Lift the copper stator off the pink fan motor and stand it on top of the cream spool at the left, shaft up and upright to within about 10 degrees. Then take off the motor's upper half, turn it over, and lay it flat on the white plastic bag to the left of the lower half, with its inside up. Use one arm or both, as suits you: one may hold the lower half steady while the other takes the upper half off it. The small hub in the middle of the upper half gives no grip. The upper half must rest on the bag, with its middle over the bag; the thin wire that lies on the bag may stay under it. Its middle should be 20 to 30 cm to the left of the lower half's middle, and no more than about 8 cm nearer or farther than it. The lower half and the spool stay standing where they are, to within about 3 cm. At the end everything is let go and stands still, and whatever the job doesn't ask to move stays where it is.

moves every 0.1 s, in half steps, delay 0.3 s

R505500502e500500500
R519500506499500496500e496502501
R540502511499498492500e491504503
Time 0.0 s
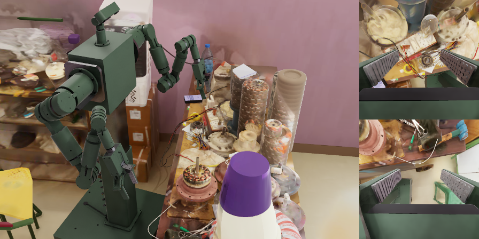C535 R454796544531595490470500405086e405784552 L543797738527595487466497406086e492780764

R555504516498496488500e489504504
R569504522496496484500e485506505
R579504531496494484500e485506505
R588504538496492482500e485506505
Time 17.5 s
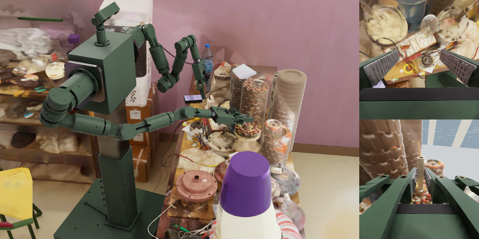C535 R593776653589533532534500406017e446753594 L543797738527595487466497406086e492780764

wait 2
R500502500
R500504500
R500504500
R500504500
R500506500
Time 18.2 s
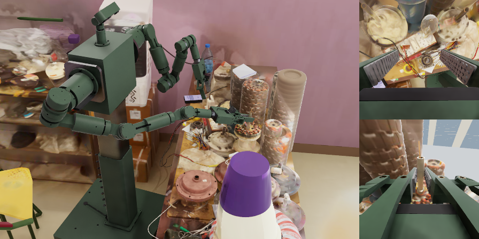C535 R593777653589533532534500406017e446753595 L543797738527595487466497406086e492780764

R500506500
R498506501
R498504501e505496490
R500506500e507494489
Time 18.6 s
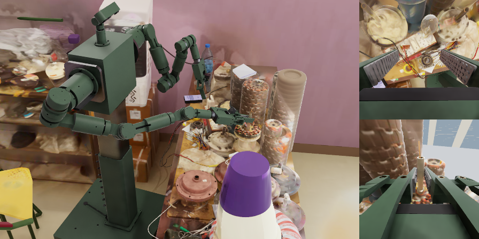C535 R593777654589533533534500406017e446753594 L543797738527595487466497406086e492780764

R501508497
R501508497
R501508497
R500500500
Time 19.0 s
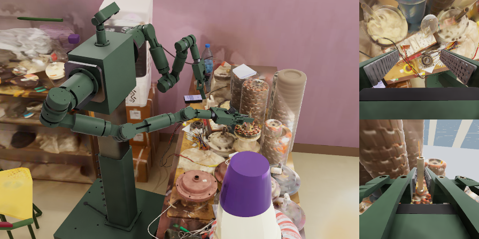C535 R593777654589532533535500406017e447752594 L543797738527595487466497406086e492780764

hold
hold
hold
hold
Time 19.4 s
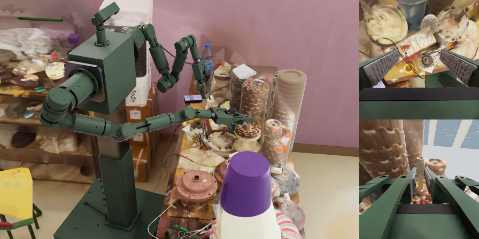C535 R593778654589532533535500406017e447752594 L543797738527595487466497406086e492780764

R500502500500500500534
R500502500500500500534
R500502500500500500531
R500502500500500500512
hold
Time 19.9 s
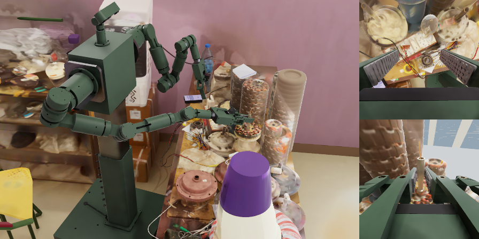C535 R593778654589532533535500406038e447752594 L543797738527595487466497406086e492780764

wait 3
R485490495
R473480489
R450466480
R430454476
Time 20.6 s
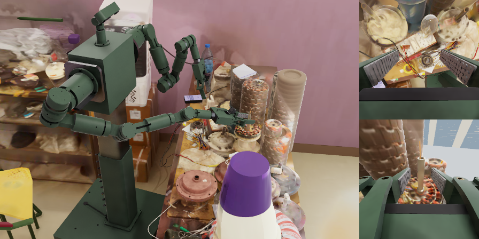C535 R592777654589532533535500406049e446754591 L543797738527595487466497406086e492780764

R423450475
R425450474
R425450474
R423450475
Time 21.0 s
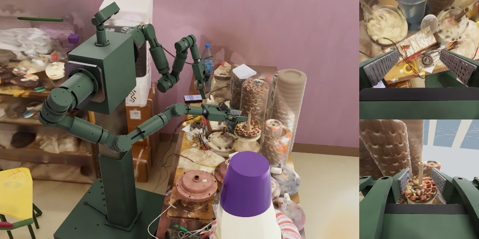C535 R580769650589533533534500406049e442762582 L543797738527595487466497406086e492780764

R423450475
R425450476
R445460482e494504470
R462472488e499498475
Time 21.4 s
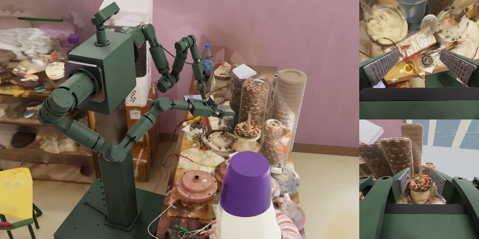C535 R561757644589533533534500406049e436768573 L543797738527595487466497406086e492780764

R483488493
hold
hold
hold
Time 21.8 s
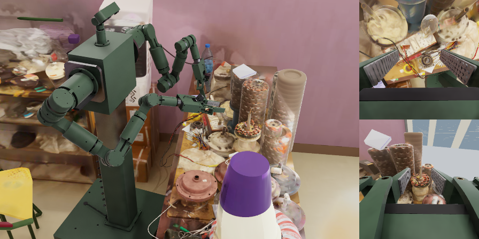C535 R553751641589532533535500406049e435769569 L543797738527595487466497406086e492780764

R499510492497502503500
R499520485496504508500
R498516490498502507500
R498516490498502505500
R499520485498504507500
